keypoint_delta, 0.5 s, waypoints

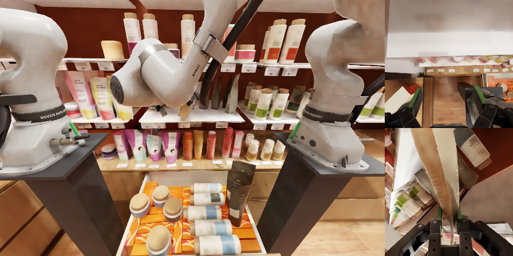R 3 136 613, 55 18 82, -57 -63 52, 27. L -700 -105 547, 0 87 49, 100 -2 4, 91. Camera 851, 1 46 89, 100 -1 0

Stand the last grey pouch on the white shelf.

R603505626512456498535508475 L500500500504500500496500500
